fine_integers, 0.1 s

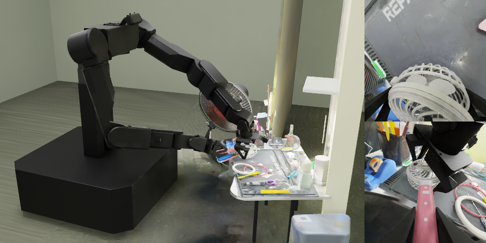R 588 89 59, 72 61 -34, 68 -71 18, 27. L 678 169 32, 4 28 -96, -12 -95 -28, 92. Base. Camera 1056 -1549 806, -35 87 -34, 93 38 0
58769,8938,5855,-21256,-10222,-16023,2735,67829,16883,3231,-28536,1737,-367,9163,0,0,0

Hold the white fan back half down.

58940,8764,6597,-21086,-10423,-16207,0,67988,17034,3182,-28418,1812,-430,6048,0,0,2
